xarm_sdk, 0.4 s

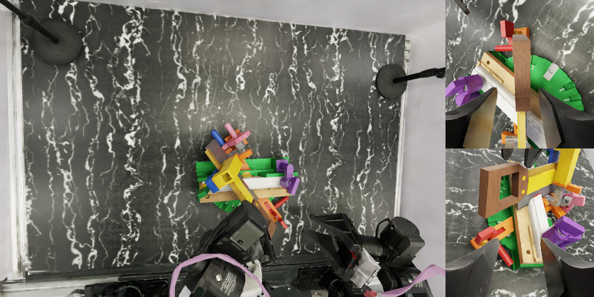R 225 -160 145, 17 97 -15, 89 -9 45, 49. L 232 -10 148, -30 -69 -66, -50 70 -51, 46. Camera 458 179 723, -6 -18 -98, 2 -98 18
right.set_servo_cartesian([225.5, -160.4, 144.9, 108.9, -61.9, 153.3])
right.set_gripper_position(453)
left.set_servo_cartesian([231.8, -10.1, 148.3, -142.5, -33.6, -167.5])
left.set_gripper_position(432)

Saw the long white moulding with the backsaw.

right.set_servo_cartesian([225.5, -160.4, 145.0, 108.9, -61.9, 153.3])
right.set_gripper_position(451)
left.set_servo_cartesian([209.6, -1.1, 180.8, -143.9, -34.0, -166.8])
left.set_gripper_position(445)
